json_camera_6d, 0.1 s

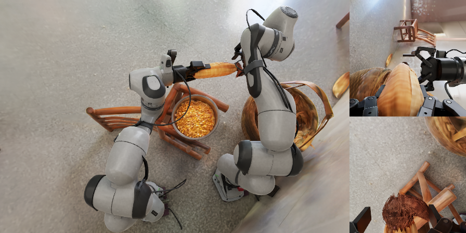R 300 -237 1043, -24 34 91, 28 92 -27, 88. L 142 -214 985, 93 -21 30, 22 -34 -91, 56. Camera 1412, 0 -28 -96
{"right": {"position": [0.300, -0.237, 1.043], "rotation": [0.928, -0.188, 0.320, 0.280, 0.922, -0.268], "gripper": 0.088}, "left": {"position": [0.142, -0.214, 0.985], "rotation": [-0.290, -0.918, 0.271, 0.220, -0.339, -0.915], "gripper": 0.056}}

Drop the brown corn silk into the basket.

{"right": {"position": [0.306, -0.243, 1.044], "rotation": [0.931, -0.202, 0.303, 0.287, 0.920, -0.268], "gripper": 0.048}, "left": {"position": [0.142, -0.214, 0.985], "rotation": [-0.290, -0.918, 0.271, 0.220, -0.339, -0.915], "gripper": 0.015}}
